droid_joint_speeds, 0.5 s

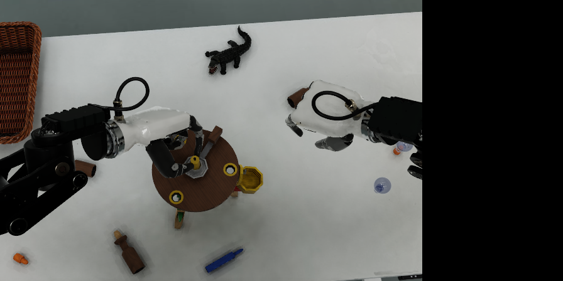R joints 80 -51 -13 97 -102 6 3, 391 -182 182, -30 25 -92, 63 78 1, 26, tips -66 118 167, -74 168 184, -68 118 134, -87 121 123, -107 124 112. L joints -55 27 -24 -87 75 -23 10, 368 13 190, -47 -62 -62, 83 -54 -9, 11, tips 29 118 189, 31 168 199, 38 127 148, 59 132 142, 80 136 135. Camera 102 10 931, 37 -3 -93, -9 -100 0

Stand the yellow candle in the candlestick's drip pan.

[0.00, 0.00, 0.00, 0.00, 0.00, 0.00, 0.00, 0.67, 0.000, 0.000, 0.000, 0.000, 0.000, 0.000, 0.000, 0.000, 0.000, 0.000, 0.000, 0.000, 0.000, 0.000, 0.000, 0.00, 0.00, 0.00, 0.01, -0.01, -0.01, -0.01, 0.79, 0.000, 0.000, 0.000, 0.000, 0.004, 0.001, 0.000, 0.000, 0.000, 0.000, 0.000, 0.000, 0.000, 0.000, 0.000]
